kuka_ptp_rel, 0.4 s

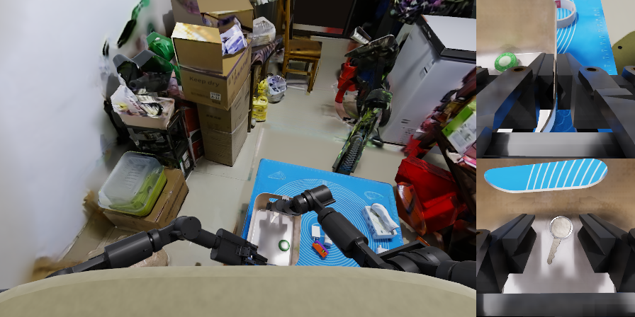R joints -67 98 75 -43 -9 43 37, 587 -174 51, 41 3 -91, -24 -96 -14, 40. L joints -102 -100 145 -54 -58 42 84, 355 -84 113, -11 -76 -64, -97 22 -11, 3. Torso joints 62. Base. Camera 121 0 969, 64 0 -77, 0 -100 0

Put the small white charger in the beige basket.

R: PTP_REL {A1 -2.10, A2 -0.96, A3 -1.42, A4 -9.19, A5 1.42, A6 6.94, A7 -0.52}
R: GRIP(41.3)
L: GRIP(0.0)
